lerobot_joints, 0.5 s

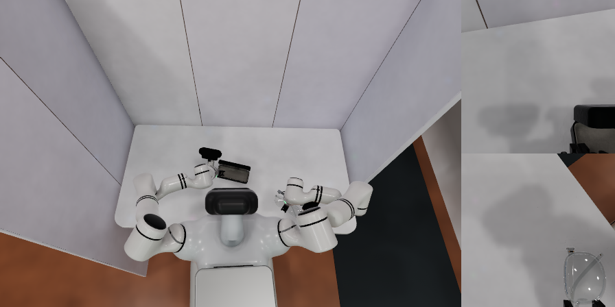R joints 25 79 -141 -125 -142 -89 20, 209 -263 84, 14 -10 -98, -78 61 -18, 28. L joints -50 -107 138 85 154 67 -241, 402 54 77, 44 -13 -89, -27 -96 1, 4. Camera -183 6 1336, 48 -2 -88, -5 -100 -1
{"right_j1.pos": 24.9, "right_j2.pos": 78.9, "right_j3.pos": -140.5, "right_j4.pos": -124.8, "right_j5.pos": -141.7, "right_j6.pos": -89.1, "right_j7.pos": 20.1, "right_grip.pos": 44, "left_j1.pos": -50.0, "left_j2.pos": -106.5, "left_j3.pos": 137.9, "left_j4.pos": 85.3, "left_j5.pos": 153.5, "left_j6.pos": 67.2, "left_j7.pos": -241.4, "left_grip.pos": 6}

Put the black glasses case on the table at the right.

{"right_j1.pos": 24.9, "right_j2.pos": 78.9, "right_j3.pos": -140.5, "right_j4.pos": -124.8, "right_j5.pos": -141.7, "right_j6.pos": -89.1, "right_j7.pos": 20.1, "right_grip.pos": 0, "left_j1.pos": -53.5, "left_j2.pos": -112.2, "left_j3.pos": 138.9, "left_j4.pos": 79.5, "left_j5.pos": 154.4, "left_j6.pos": 62.8, "left_j7.pos": -235.9, "left_grip.pos": 0}
